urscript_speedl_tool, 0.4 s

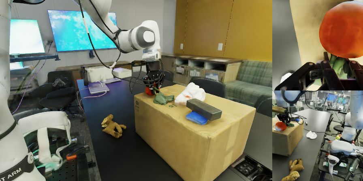R 94 259 678, 8 99 -12, 89 -1 46, 27. Camera 560, -1 35 94, 100 4 0

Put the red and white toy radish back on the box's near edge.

speedl(in_tool([0.000, 0.000, 0.000, 0.00, 0.00, 0.00]), a=5)
rq_move(255)
